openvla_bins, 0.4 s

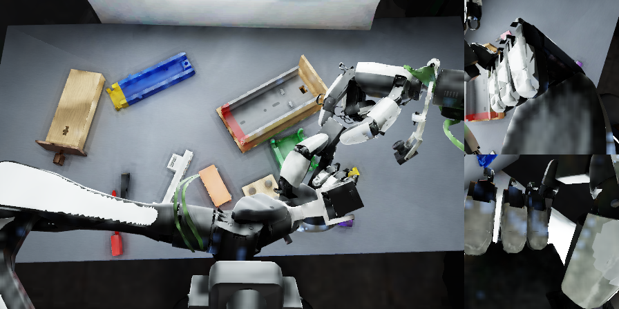R 174 -45 646, -86 43 -29, 50 56 -66, 33, tips 39 100 69, 40 43 77, 25 72 4, 39 72 -9, 54 69 -26. L 158 -20 649, 3 -91 42, 61 34 71, 18, tips 31 -91 68, 31 -49 68, 17 -69 6, 32 -69 -7, 46 -70 -20. Camera 867, -2 -29 -96

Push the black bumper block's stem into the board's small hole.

128 128 128 128 128 128 0 128 128 128 128 128 128 128 128 128 128 128 128 128 128 128 128 128 128 128 128 128 98 127 124 129 128 131 129 128 128 128 128 128 128 128 128 128
